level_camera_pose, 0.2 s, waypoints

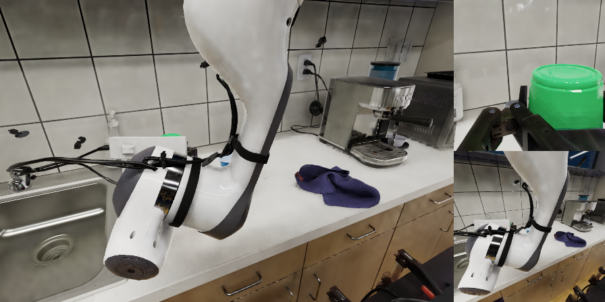R -142 245 549, -5 -6 100, 100 0 5, 68. Camera 451, 0 43 90, 100 1 0
R465561387495494600600500505068

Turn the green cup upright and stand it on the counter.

R464561388494495600600500506068
